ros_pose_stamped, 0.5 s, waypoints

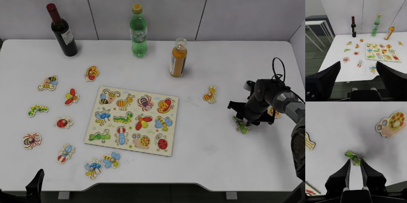R 335 -320 31, -1 0 -100, -41 -91 0, 27. L 109 307 238, 84 -2 -54, -3 -100 -2, 99. Camera 9 -3 847, 44 0 -90, 1 -100 1
right_pose: {position: {x: 0.3351, y: -0.3200, z: 0.0306}, orientation: {x: 0.978, y: -0.208, z: -0.004, w: 0.001}}
right_gripper: {position: 0.0267}
left_pose: {position: {x: 0.1090, y: 0.3073, z: 0.2380}, orientation: {x: -0.876, y: 0.020, z: -0.481, w: 0.001}}
left_gripper: {position: 0.0992}

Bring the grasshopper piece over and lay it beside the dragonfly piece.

right_pose: {position: {x: 0.3357, y: -0.3207, z: 0.0156}, orientation: {x: 0.978, y: -0.209, z: -0.002, w: 0.000}}
right_gripper: {position: 0.0275}
left_pose: {position: {x: 0.1091, y: 0.3072, z: 0.2380}, orientation: {x: -0.876, y: 0.020, z: -0.481, w: 0.001}}
